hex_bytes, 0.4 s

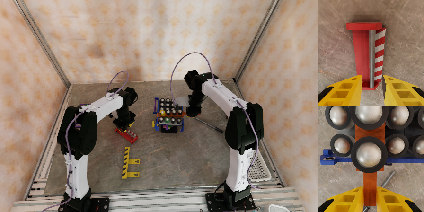R 169 697 513, -9 99 7, 6 -6 100, 14. L -158 771 468, -2 100 -1, 60 2 80, 25. Camera 833, 1 78 62, 100 -2 0

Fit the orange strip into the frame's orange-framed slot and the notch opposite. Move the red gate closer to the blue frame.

7F280A81F800800800FFF800800800800800800B92
